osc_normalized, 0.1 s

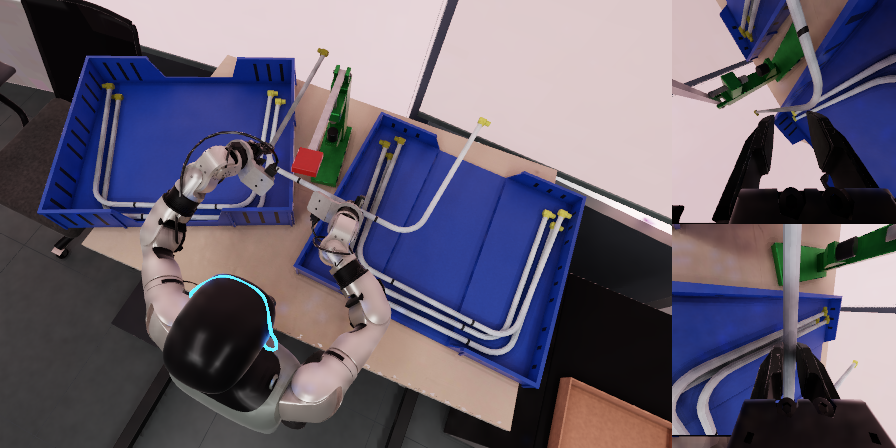R 421 -30 136, 67 15 -73, 74 -4 67, 13. L 413 187 221, 70 -18 -69, -57 45 -69, 33. Camera 20 -142 964, 38 14 -92, 43 -90 4

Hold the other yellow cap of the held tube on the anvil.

[-0.005, -0.003, 0.001, 0.000, 0.000, 0.000, 1.00, -0.004, 0.003, 0.000, -0.002, 0.004, 0.013, 0.19]
